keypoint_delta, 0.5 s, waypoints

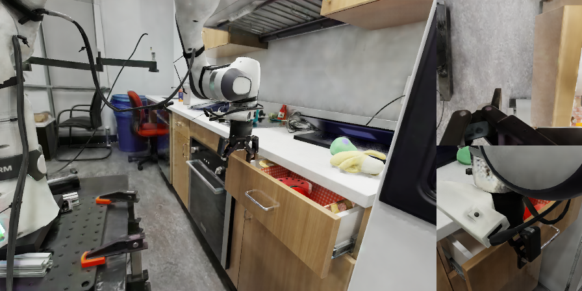R 79 269 693, -2 100 0, 89 2 45, 88. Camera 213, 2 28 96, 100 -6 0

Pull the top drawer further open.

R469505484503501501504498499
